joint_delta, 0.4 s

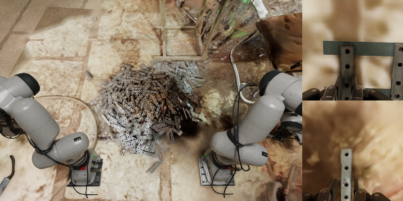R joints -20 28 -45 -140 46 152 16, 150 -856 32, 0 1 -100, -86 51 1, 30. L joints 25 28 34 -136 -38 155 6, 218 856 24, 1 0 -100, 100 -10 1, 20. Camera -155 -16 1214, 44 1 -90, 0 -100 -1

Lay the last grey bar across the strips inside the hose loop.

R464532542515543517466499 L512515487509487506511484
